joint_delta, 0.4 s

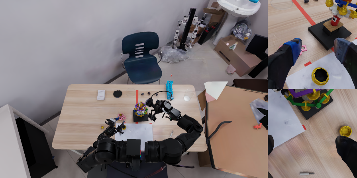R joints 56 47 -67 95 64 16 -63, 321 -99 192, 21 32 -92, 86 -51 2, 79. L joints 14 -41 25 85 -33 -14 -19, 281 129 133, 80 -54 -27, -53 -84 13, 45. Camera -139 9 1249, 53 2 -85, 1 -100 -2

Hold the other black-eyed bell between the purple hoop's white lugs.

R403622491611444480600501 L536457476569449554627499
